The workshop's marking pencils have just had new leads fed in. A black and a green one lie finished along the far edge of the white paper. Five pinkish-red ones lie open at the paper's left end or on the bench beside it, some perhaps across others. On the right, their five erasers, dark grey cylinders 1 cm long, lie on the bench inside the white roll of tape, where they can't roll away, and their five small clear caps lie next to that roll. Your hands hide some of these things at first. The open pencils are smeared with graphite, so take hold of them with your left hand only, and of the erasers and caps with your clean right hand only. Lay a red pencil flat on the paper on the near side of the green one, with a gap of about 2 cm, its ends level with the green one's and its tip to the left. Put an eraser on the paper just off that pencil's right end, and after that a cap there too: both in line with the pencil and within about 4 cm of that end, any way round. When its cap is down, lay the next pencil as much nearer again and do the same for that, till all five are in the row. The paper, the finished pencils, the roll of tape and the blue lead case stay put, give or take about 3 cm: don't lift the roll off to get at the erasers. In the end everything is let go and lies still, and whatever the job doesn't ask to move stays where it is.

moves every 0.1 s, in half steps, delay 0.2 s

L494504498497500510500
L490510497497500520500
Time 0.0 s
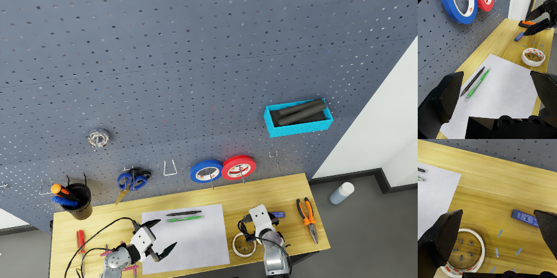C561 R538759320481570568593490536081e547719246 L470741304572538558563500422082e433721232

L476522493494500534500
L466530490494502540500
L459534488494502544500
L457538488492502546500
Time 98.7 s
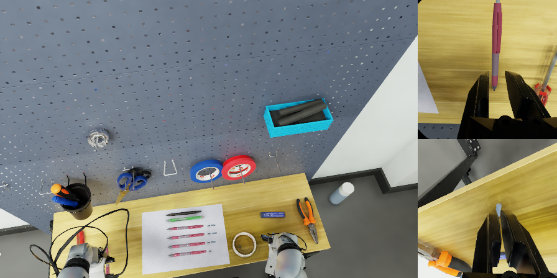C561 R559782299506599511404503526004e550702267 L416776287500600507402502479019e423699256

R440460503508534508500
R418472498505540512500
R408482499507546512500
R410488503507548510500
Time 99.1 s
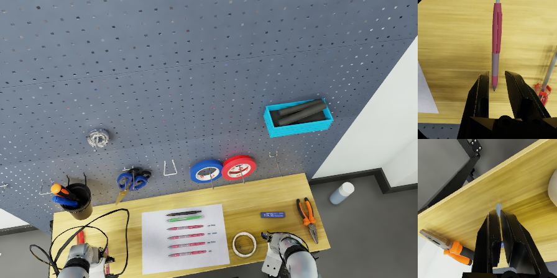C561 R554776297508599512409503542004e556697264 L416776287500600507402502479019e423699256

R412494504507550510500
R410496503507550510500
R414496504507550510500
R416496502507550510500
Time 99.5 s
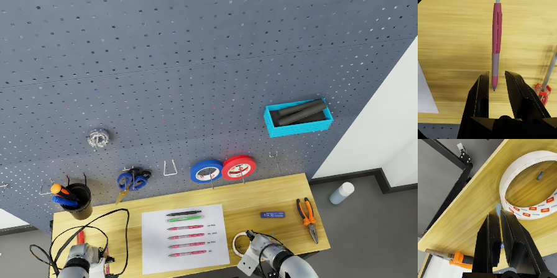C561 R541775297508599513422498562004e556700263 L416776287500600507402502479019e423699256

R418498502507552510500
R418498500508552508500
R424500500508548508500
R438500501506542506500
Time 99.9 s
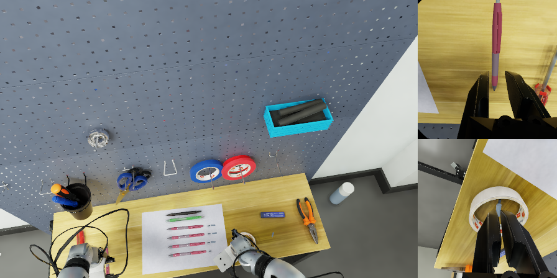C561 R524776296507599515446491584004e548707263 L416776287500600507402502479019e423699256

R452500504506536506500
R462500504506530504500
R466498504506526504500
R470500502504522504500
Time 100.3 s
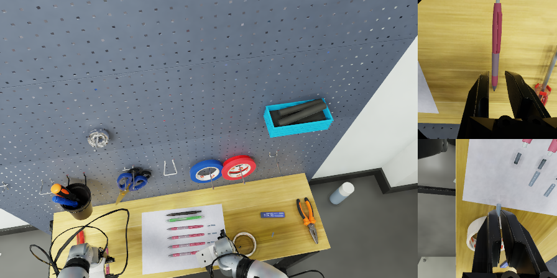C561 R515777296508599515464489593004e540712264 L416776287500600507402502479019e423699256

R476500503502518504500
R478498503502516506500
R478498503504512506500
R476498501504514506500
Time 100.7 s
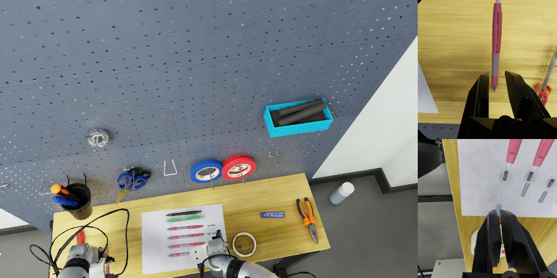C561 R511778296509598515475487596004e535714264 L416776287500600507402502479019e423699256

R474498499504518506500
R476498501502518506500
R484498501502512506500
R490498501502506504500
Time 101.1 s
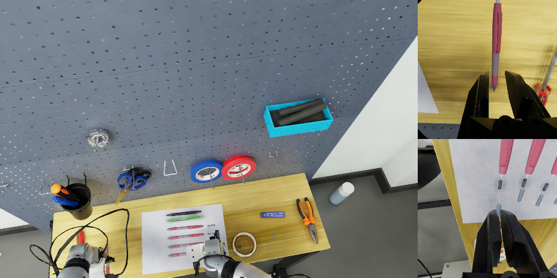C561 R508778296509598516484485598004e532715263 L416776287500600507402502479019e423699256

R488496499
R488496499
R486496499
R486496499
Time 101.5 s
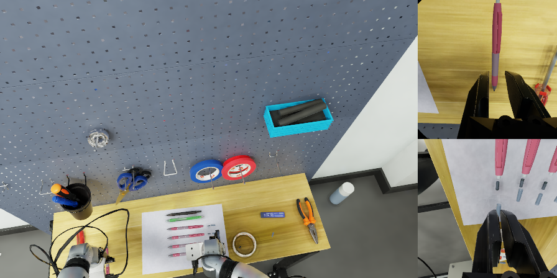C561 R508778296510598517488484598004e531716263 L416776287500600507402502479019e423699256

R488496499
R492498500
R496498500
hold
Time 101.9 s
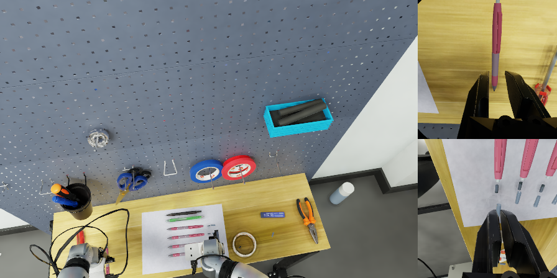C561 R507778296508598517488484598004e531716263 L416776287500600507402502479019e423699256

hold
hold
hold
R500508500 L500512502502500500500
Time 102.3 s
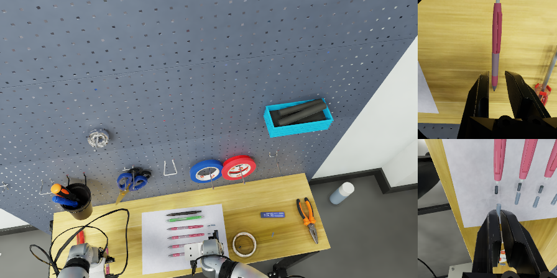C561 R506778296508598517488484598004e531716263 L416776287500600507402502479019e423699256

R502516500 L500526504504500502500
R504520500 L496532504506500502500
R504520498 L494530502506500504500
R502516498 L492522502
R502512498 L494516502
